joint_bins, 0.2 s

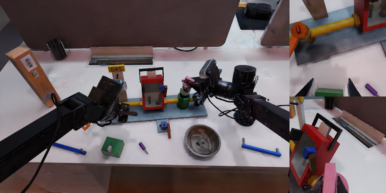R joints 3 107 74 15 -51 -23, 500 -127 190, 53 82 -22, 85 -52 12, 12. L joints -31 88 77 -45 -14 -18, 367 137 170, 57 -7 -82, -13 -99 0, 29. Camera 0 1 707, 63 7 -77, 6 -100 -4

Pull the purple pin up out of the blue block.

128 129 126 131 128 128 0 128 128 128 127 128 128 87
